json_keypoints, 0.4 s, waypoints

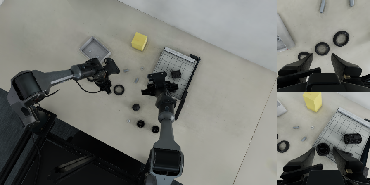R 385 -131 74, 43 28 -86, 56 -83 1, 53. L 287 112 43, -2 1 -100, -54 -84 0, 56. Camera 130 -156 1101, 17 8 -98, 43 -90 0
{"right": {"points": [333.0, -164.8, 177.2, 363.9, -100.8, 73.8, 405.3, -161.4, 74.6]}, "left": {"points": [290.1, 110.5, 163.2, 266.9, 80.4, 43.2, 307.8, 144.1, 43.2]}}

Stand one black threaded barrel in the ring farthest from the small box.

{"right": {"points": [333.1, -161.2, 174.7, 363.5, -96.8, 71.3, 405.4, -157.1, 72.2]}, "left": {"points": [292.6, 108.9, 170.4, 271.6, 77.4, 50.4, 312.7, 141.2, 50.5]}}
